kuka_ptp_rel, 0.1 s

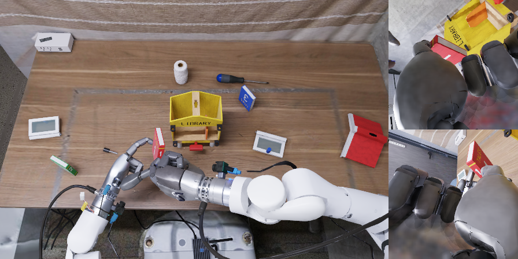R joints -21 -54 -44 -156 -89 38 23, 369 89 310, 83 24 -50, 15 -96 -22, 36, tips -37 -143 234, -33 -184 234, -14 -149 134, 6 -152 126, 27 -156 120. L joints 91 3 -12 -122 -1 -10 -30, 405 134 222, 25 -97 1, 93 23 -28, 66, tips -50 131 235, -52 208 234, -9 137 133, 10 139 129, 36 142 125. Camera 108 25 1037, 43 -1 -90, -1 -100 0

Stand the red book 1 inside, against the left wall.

R: PTP_REL {A1 0.01, A2 0.06, A3 -0.01, A4 0.11, A5 0.01, A6 0.10, A7 0.00}
R: GRIP(38.7)
L: PTP_REL {A1 -0.01, A2 -0.24, A3 0.41, A4 -0.01, A5 0.29, A6 -0.12, A7 0.26}
L: GRIP(22.5)
